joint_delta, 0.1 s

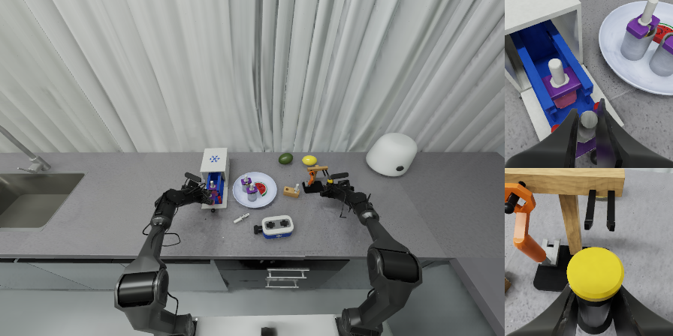R joints -10 99 -70 60 20 -68, 489 -312 93, 80 14 -59, 17 -99 0, 22. L joints 5 92 -77 -40 43 56, 440 230 139, 64 -35 -68, -51 -86 -4, 13. Camera -64 31 822, 69 0 -73, -2 -100 -2

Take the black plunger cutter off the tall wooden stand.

R500500500500500500478 L501513494470505498487
